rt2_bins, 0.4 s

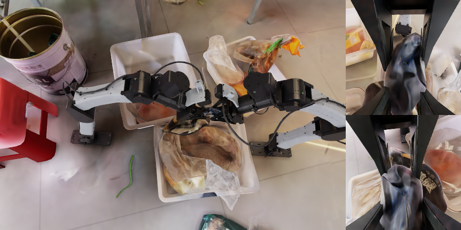R 15 -103 367, -7 78 -62, 98 -5 -17, 41. L 16 -61 367, -4 -82 -58, -99 -4 12, 32. Camera -282 28 1020, 39 2 -92, 6 -100 1

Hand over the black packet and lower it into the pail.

0 128 130 130 132 127 130 64 128 130 126 130 128 128 255
